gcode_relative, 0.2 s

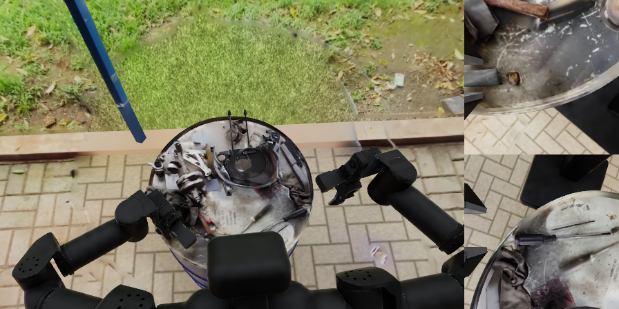R 356 -302 149, -10 29 -95, 95 32 0, 38. L 316 215 43, -6 -3 -100, -63 78 2, 32. Camera -31 24 1245, 46 -2 -89, -8 -100 -2

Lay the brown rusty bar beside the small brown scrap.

T1 G91 G1 X0.0 Y0.0 Z0.0 A0.0 B0.0 C0.0 S38.0
T2 G91 G1 X4.3 Y-29.9 Z15.1 A-0.9 B1.0 C-4.2 S32.4
